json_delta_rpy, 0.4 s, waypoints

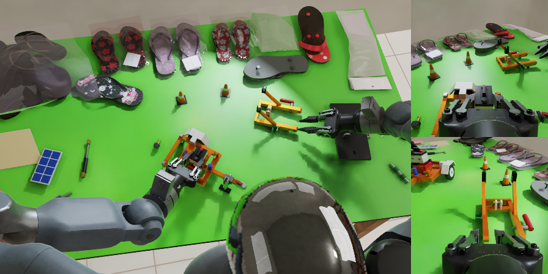R 504 -305 54, 37 74 -57, 89 -45 -1, 28. L 433 39 116, 67 -54 -50, -63 -78 -1, 32. Camera -38 104 1206, 43 -8 -90, -18 -98 0

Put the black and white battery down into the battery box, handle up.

{"left": {"position": {"x": -0.3, "y": 1.6, "z": -7.7}, "rotation": {"roll": 0.1, "pitch": 0.0, "yaw": 0.0}, "grip": 0.00}}
